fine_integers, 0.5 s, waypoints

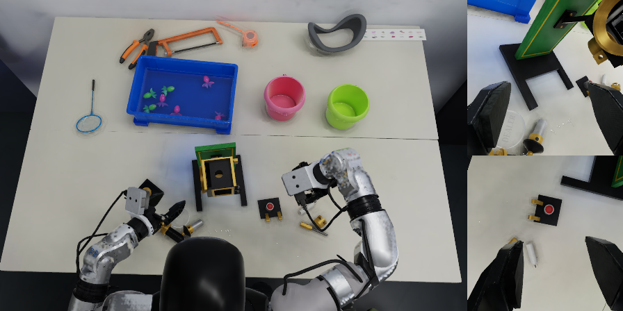R 275 -183 178, -11 41 -91, 92 39 6, 56. L 253 114 146, 70 -57 -43, -36 -80 47, 65. Camera 24 -32 1079, 35 0 -94, 2 -100 1
27523,-18334,17796,-15266,-23320,-4098,5590,25296,11363,14575,22283,-1427,11541,6548

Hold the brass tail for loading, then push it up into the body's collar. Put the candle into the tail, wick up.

27163,-24942,9769,-14731,-26816,-1123,5552,23002,11655,12111,24176,2578,9786,6464
